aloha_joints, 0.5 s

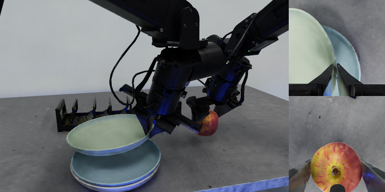R joints 19 82 50 -32 0 0, 309 -194 73, 39 14 -91, 33 -94 0, 69. L joints -68 111 89 -64 -29 -28, 216 -18 96, 44 13 -89, -54 -75 -38, 4. Camera -213 88 314, 93 -21 -29, -22 -98 0
[-1.181, 1.936, 1.546, -1.122, -0.501, -0.486, 0.05, 0.332, 1.427, 0.870, -0.562, -0.001, -0.003, 0.76]

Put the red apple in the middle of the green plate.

[-1.283, 2.035, 1.552, -1.189, -0.563, -0.615, 0.00, 0.389, 1.394, 0.981, -0.719, 0.021, 0.048, 0.59]
